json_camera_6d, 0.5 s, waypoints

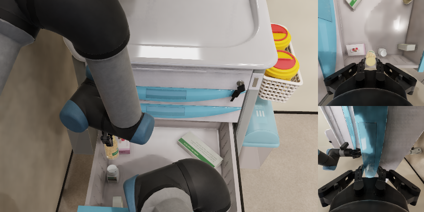R -47 329 1039, -46 -68 57, -1 65 76, 40. L -153 98 1157, -2 66 75, -4 75 -66, 30. Camera 703, 1 -66 -75
{"right": {"position": [-0.047, 0.329, 1.039], "rotation": [0.886, -0.344, 0.309, -0.013, 0.650, 0.760], "gripper": 0.040}, "left": {"position": [-0.153, 0.098, 1.157], "rotation": [0.999, 0.039, -0.013, -0.038, 0.751, -0.660], "gripper": 0.030}}

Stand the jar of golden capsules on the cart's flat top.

{"right": {"position": [-0.045, 0.297, 1.068], "rotation": [0.886, -0.344, 0.310, -0.011, 0.653, 0.758], "gripper": 0.001}, "left": {"position": [-0.112, 0.007, 1.040], "rotation": [0.999, 0.039, -0.014, -0.038, 0.752, -0.658], "gripper": 0.000}}
